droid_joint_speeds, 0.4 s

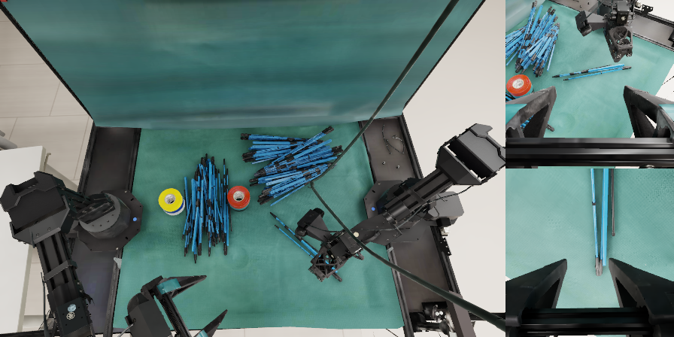R joints 30 -3 34 0 55 77, -162 -197 100, -3 5 -100, 68 -73 -6, 38. L joints -60 12 -16 64 94 -88, -258 96 365, 49 -76 -43, -84 -55 1, 70. Camera -287 19 980, 43 -2 -90, -4 -100 0

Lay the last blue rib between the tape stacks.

[0.11, -0.05, 0.07, -0.01, 0.00, 0.04, 0.45, 0.00, 0.00, 0.00, 0.00, 0.00, 0.00, 0.00]
